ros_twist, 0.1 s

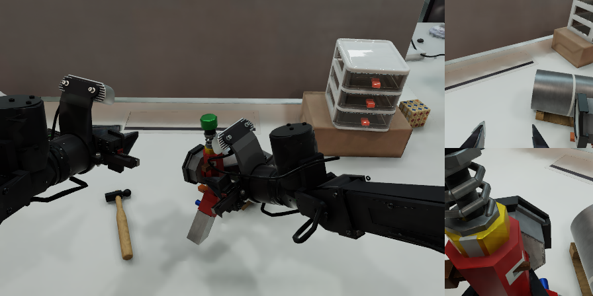R 419 13 162, 57 71 -41, 77 -64 -5, 32. L 424 162 252, 86 -43 -28, -45 -89 2, 35. Camera -43 1 606, 77 0 -63, 0 -100 0

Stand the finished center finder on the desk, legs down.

right_twist: {linear: {x: -0.098, y: 0.055, z: -0.150}, angular: {x: 0.00, y: 0.00, z: 0.00}}
right_gripper: {position: 0.000}
left_twist: {linear: {x: 0.004, y: 0.006, z: -0.001}, angular: {x: -0.01, y: -0.01, z: 0.03}}
left_gripper: {position: 0.036}
